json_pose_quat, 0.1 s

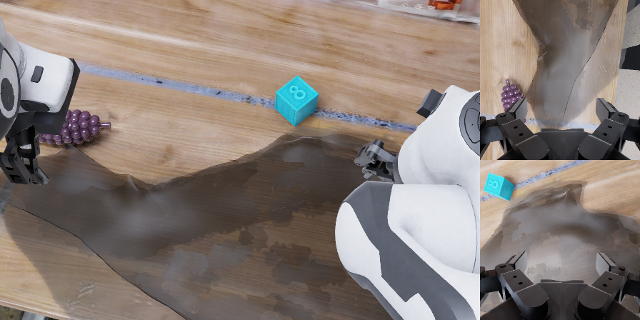R 532 -114 225, 26 9 -96, -28 -95 -16, 85. L 482 362 234, 3 -11 -99, -100 -6 -2, 85. Camera 107 11 1045, 45 10 -89, 22 -98 0
{"right": {"position": [0.532, -0.114, 0.225], "rotation": [0.064, -0.979, 0.151, -0.123], "gripper": 0.085}, "left": {"position": [0.482, 0.362, 0.234], "rotation": [0.030, 0.726, -0.685, 0.049], "gripper": 0.085}}

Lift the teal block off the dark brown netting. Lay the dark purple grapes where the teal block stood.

{"right": {"position": [0.561, -0.097, 0.213], "rotation": [0.073, -0.986, 0.068, -0.134]}, "left": {"position": [0.503, 0.377, 0.221], "rotation": [0.036, 0.726, -0.684, 0.054]}}
